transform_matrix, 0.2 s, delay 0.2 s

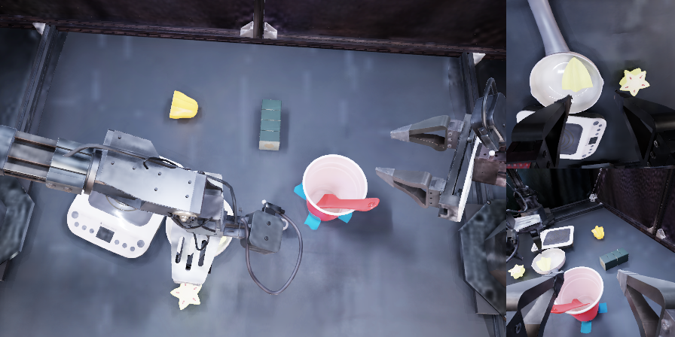R 95 -200 202, 32 88 -37, 91 -39 -14, 61. L -21 65 82, 0 2 -100, -100 6 0, 54. Camera -173 -16 761, 38 1 -92, 6 -100 2
right matrix: 0.263 0.911 0.317 0.095 0.289 -0.388 0.875 -0.200 0.920 -0.138 -0.365 0.202; gripper: 0.061
left matrix: -0.061 -0.998 -0.003 -0.021 -0.998 0.061 0.023 0.065 -0.022 0.004 -1.000 0.082; gripper: 0.054

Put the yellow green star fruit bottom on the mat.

right matrix: 0.263 0.911 0.317 0.095 0.289 -0.388 0.875 -0.200 0.920 -0.138 -0.366 0.202
left matrix: -0.069 -0.998 -0.003 -0.002 -0.998 0.068 0.005 0.062 -0.005 0.003 -1.000 0.088; gripper: 0.055
